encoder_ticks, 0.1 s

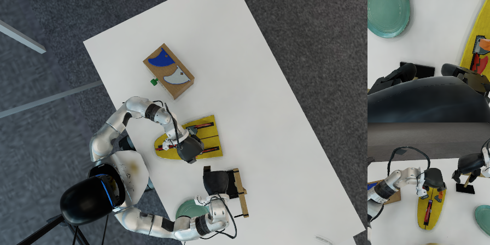R joints -69 -50 37 41 0 -68 66, 318 -154 192, -14 -20 -97, 11 97 -22, 36, tips -24 60 122, -25 110 123, -53 48 55. L joints -61 37 -46 4 27 -35 -31, 296 -1 153, 5 2 -100, -9 -100 -3, 39, tips 27 57 122, 30 112 119, 58 47 55. Camera 298 64 1049, 2 4 -100, 92 -40 0
1265,1475,2469,2513,2052,1277,2797,36,-24,60,122,-25,110,123,-53,48,55,1359,2471,1529,2098,2351,1649,1697,39,27,57,122,30,112,119,58,47,55

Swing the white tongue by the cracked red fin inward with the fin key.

1265,1475,2469,2513,2052,1277,2797,32,-24,59,122,-25,111,123,-53,48,55,1334,2420,1508,2187,2352,1617,1718,46,26,57,122,30,112,119,58,47,55
